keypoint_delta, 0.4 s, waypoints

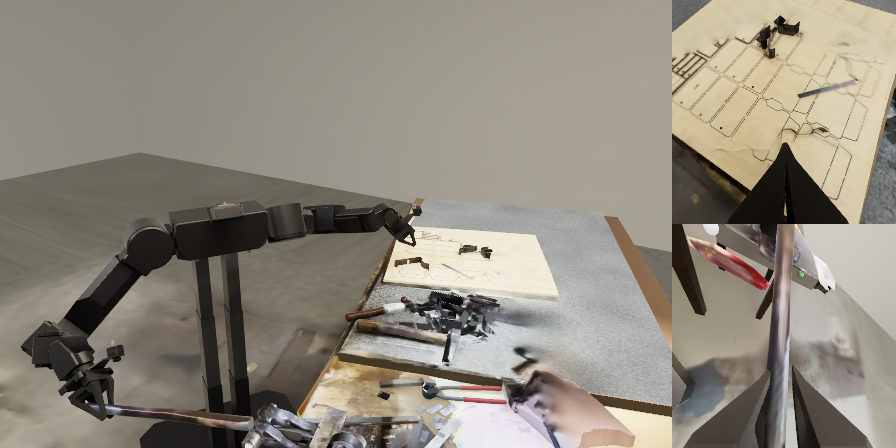R -485 740 865, 62 57 -53, -25 -50 -83, 21. L 281 699 1708, 64 75 18, 28 -1 -96, 0. Base. Camera 799, 0 34 94, 100 0 0

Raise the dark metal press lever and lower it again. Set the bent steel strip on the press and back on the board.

R501500502494490484505511518 L502514495510498468494497530 B500500500
